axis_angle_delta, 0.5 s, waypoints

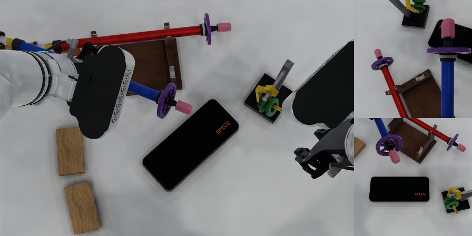R 269 -172 233, 22 14 -96, 54 -84 0, 29. L 427 83 169, 27 -32 -91, -80 45 -39, 15. Camera 152 22 924, 25 -4 -97, -16 -99 0

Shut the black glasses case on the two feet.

right position: 0.0 0.0 0.0; rotation: 0.90 -0.34 0.28 0.1; gripper: 3.0
left position: 2.7 -6.2 -3.7; rotation: 0.26 -0.13 0.96 27.4; gripper: 0.0
